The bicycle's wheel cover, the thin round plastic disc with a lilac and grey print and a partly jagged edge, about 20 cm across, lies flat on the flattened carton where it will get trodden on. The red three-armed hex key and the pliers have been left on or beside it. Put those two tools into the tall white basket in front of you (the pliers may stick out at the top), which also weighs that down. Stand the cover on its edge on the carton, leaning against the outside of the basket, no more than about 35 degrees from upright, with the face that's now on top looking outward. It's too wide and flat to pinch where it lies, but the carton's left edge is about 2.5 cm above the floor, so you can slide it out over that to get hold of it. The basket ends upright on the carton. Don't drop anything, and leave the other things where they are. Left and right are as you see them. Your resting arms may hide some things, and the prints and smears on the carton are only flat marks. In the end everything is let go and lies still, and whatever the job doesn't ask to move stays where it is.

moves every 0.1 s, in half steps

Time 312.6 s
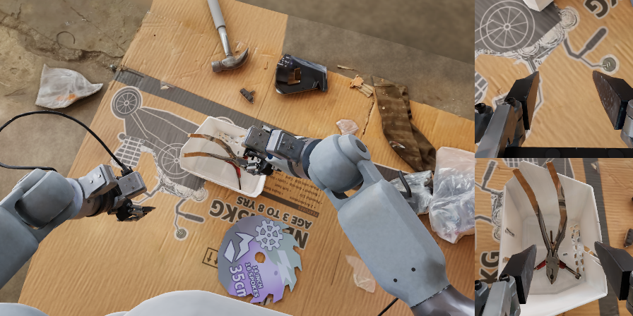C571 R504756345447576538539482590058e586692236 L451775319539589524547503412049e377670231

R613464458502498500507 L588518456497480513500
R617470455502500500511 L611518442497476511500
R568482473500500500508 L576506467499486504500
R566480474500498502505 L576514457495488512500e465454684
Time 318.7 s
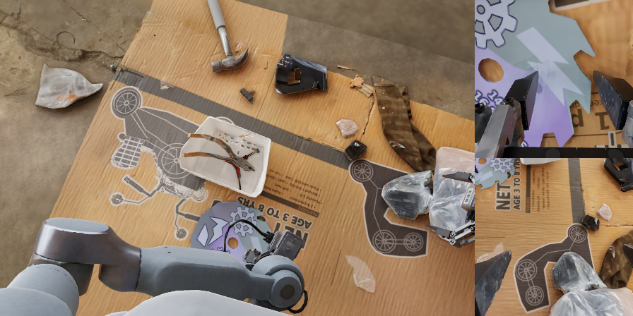C571 R593738311447575539539481590100e626655194 L512802290494596526586518453051e431696275

L473502509
L471502509
L473502509
L475502508
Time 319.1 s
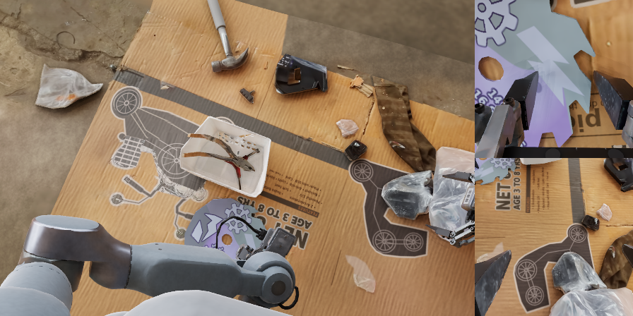C571 R593738311447575539539481590100e626655194 L508802292494596526586518453051e427695276

L477502508
L481502505
L479502505
L477502508
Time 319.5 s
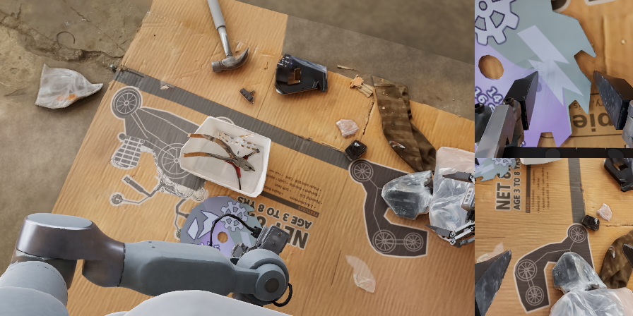C571 R593738311447575539539481590100e626655194 L506802293494596526586518453051e425694277

L481502507
L486504503
L490504502e496494509
L492504502e498494509
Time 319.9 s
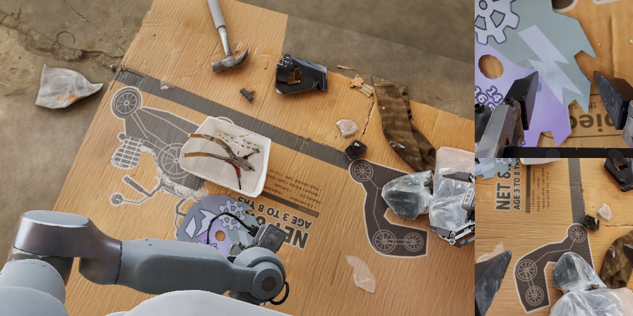C571 R592738311447575539539481590100e626655194 L504802294494596526586518453051e424693277

L492504502
L492504500
L492504500
L492504500
L492504500
L501504504502502501500
L508504508
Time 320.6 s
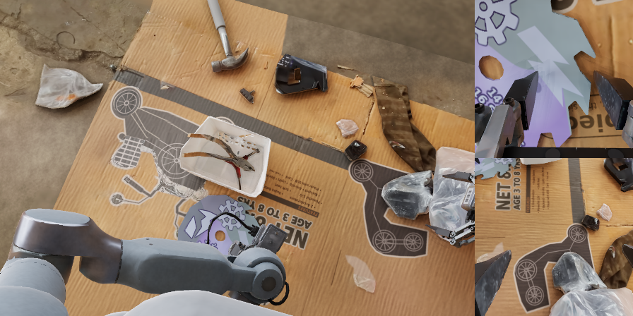C571 R592738311447575539539481590100e626655194 L505802294494596527586519452051e424693278

L509504512500504500500
L506504517
L494502516
L482502513500502502500
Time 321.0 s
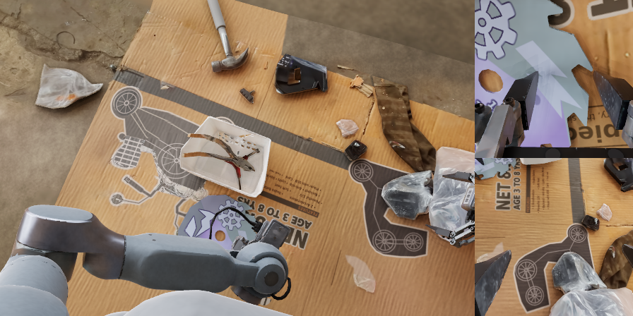C571 R592738311447575539539481590100e626655194 L506802296495596527585518451051e425693279

L476502510
L476502510
L475502508e483486514
L475502506e483486514
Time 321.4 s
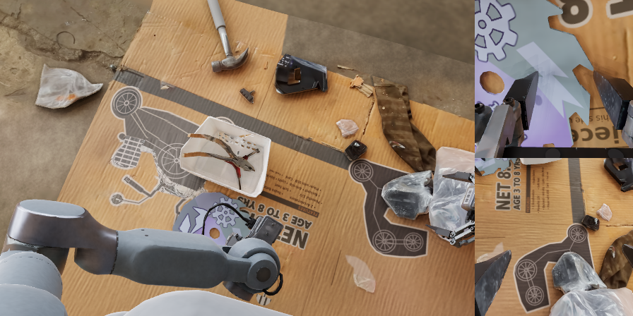C571 R592738311447575539539481590100e626655194 L502802298495596527585518450051e422691281

L473502509
L477502506
L475502506
L475502506
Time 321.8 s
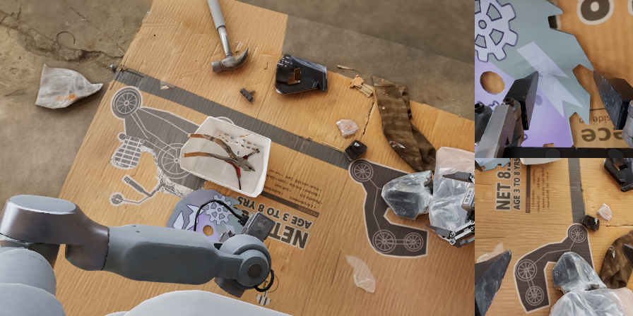C571 R592738311447575539539481590100e626655194 L498802300495596527585518450051e419689282

L475502506
L475502506
L475502506500502500500
L475502506
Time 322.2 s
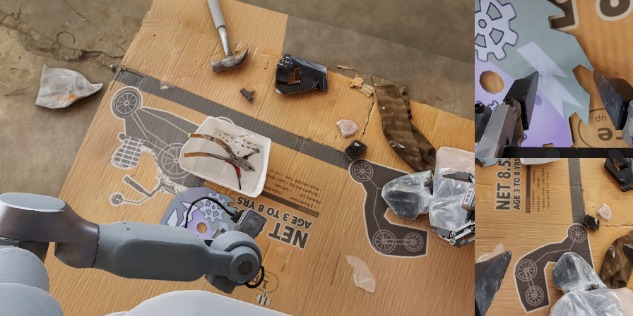C571 R592738311447575539539481590100e626655194 L495802301496596527585518450051e415687283

L475500506
L475500506
L477502506
L477502506
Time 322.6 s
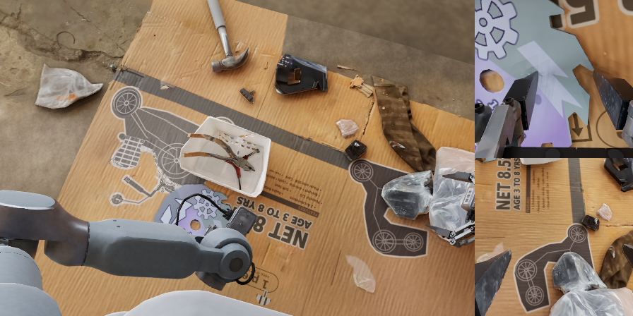C571 R592738311447575539539481590100e626655194 L491801303496596527585518450051e412685283

L477502506
L475500506
L475500506
L477502508
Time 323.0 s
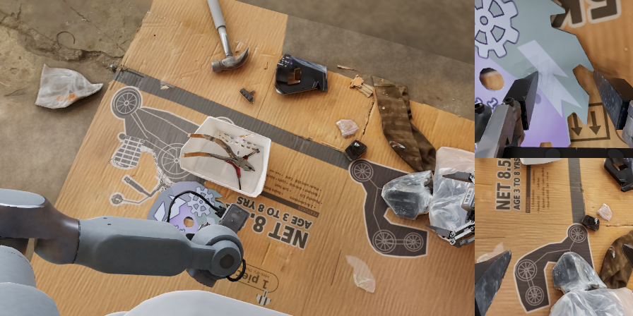C571 R592738311447575539539481590100e626655194 L487801304496596527585518450051e409683283

L479502507500500500500
L477500508e483484508
L473500507e483484508
L477502506
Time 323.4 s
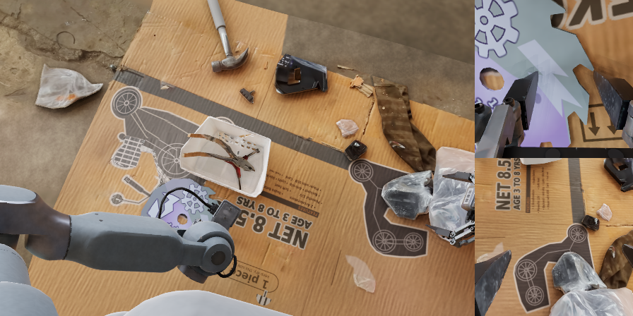C571 R592738311447575539539481590100e626655194 L483801306496596527585518450051e407681284

L481502505
L481502505
L483502504
L483502504
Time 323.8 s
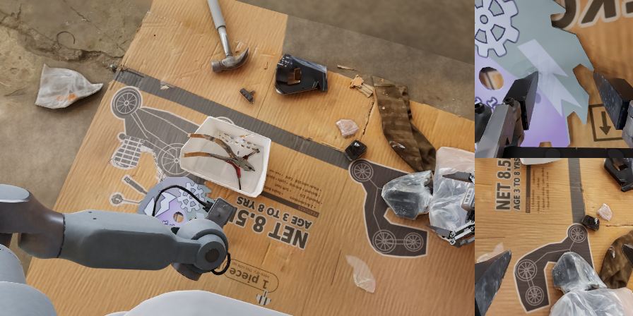C571 R592738311447575539539481590100e626655194 L480801307496596527585517450051e404679285

L481502505500500500500
L481502505
L488502501
L494502499
